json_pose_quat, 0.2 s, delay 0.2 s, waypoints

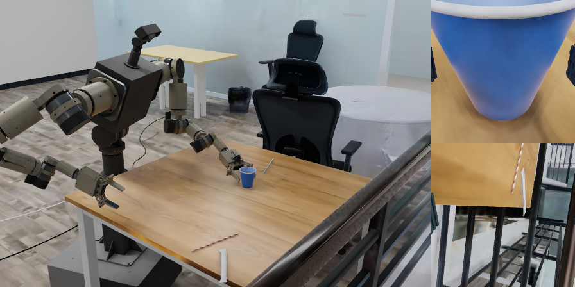R 223 -447 104, 93 1 -36, 36 0 93, 76. L 569 28 37, 73 -59 -34, -63 -77 0, 75. Camera 1062 -1740 869, -32 88 -34, 94 34 0
{"right": {"position": [0.223, -0.447, 0.104], "rotation": [0.396, 0.582, 0.586, 0.401], "gripper": 0.076}, "left": {"position": [0.569, 0.028, 0.037], "rotation": [0.192, 0.770, -0.275, 0.543], "gripper": 0.075}}

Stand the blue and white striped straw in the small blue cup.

{"left": {"position": [0.530, 0.077, 0.057], "rotation": [0.201, 0.804, -0.253, 0.499], "gripper": 0.056}}
